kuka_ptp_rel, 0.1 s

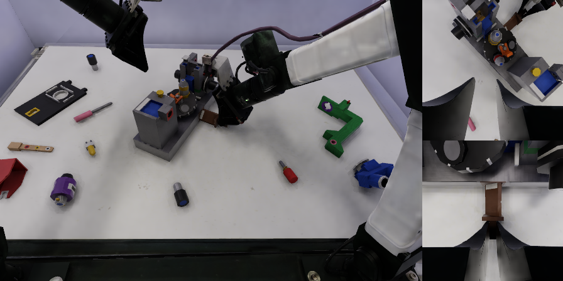R joints 23 107 61 -6 -27 -30, 373 -81 28, 33 63 -71, 88 -47 0, 10. L joints -15 118 111 -60 39 46, 425 107 168, 15 -68 -72, -94 -32 11, 33. Camera -85 -25 483, 64 -4 -76, -3 -100 3

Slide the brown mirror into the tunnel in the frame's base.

R: PTP_REL {A1 0.09, A2 0.18, A3 0.19, A4 0.15, A5 -0.09, A6 0.07}
R: GRIP(0.0)
L: GRIP(32.9)
